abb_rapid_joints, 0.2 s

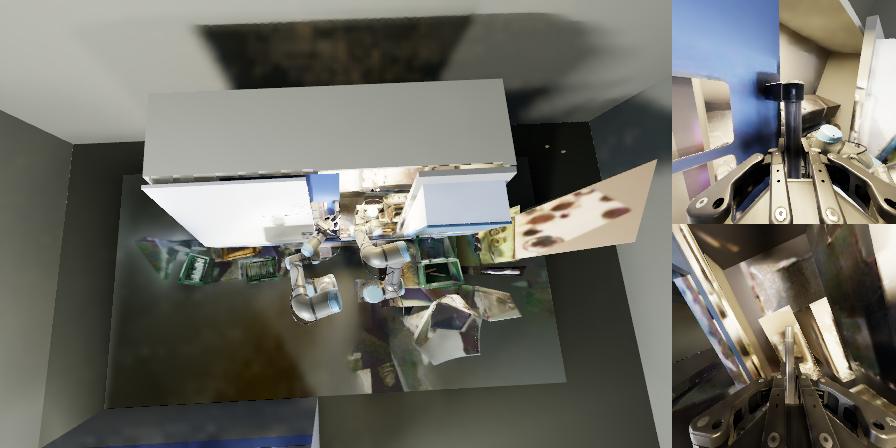R joints -75 -121 -118 -29 87 -56, 547 -225 172, 6 -2 -100, 95 -32 7, 14. L joints -71 -81 -145 17 37 11, 487 22 553, 76 -59 -27, -55 -80 22, 28. Camera 162 34 2226, 16 0 -99, 2 -100 0
T_ROB_R: MoveAbsJ [-74.8,-120.5,-118.3,-29.5,87.1,-56.5], vmax, fine, tool0;
T_ROB_R: g_MoveTo 13.7;
T_ROB_L: MoveAbsJ [-70.6,-81.3,-145.0,16.6,36.9,11.0], vmax, fine, tool0;
T_ROB_L: g_MoveTo 27.6;

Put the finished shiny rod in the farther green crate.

T_ROB_R: MoveAbsJ [-75.1,-117.1,-123.1,-27.6,87.1,-58.9], vmax, fine, tool0;
T_ROB_R: g_MoveTo 0.0;
T_ROB_L: g_MoveTo 27.3;
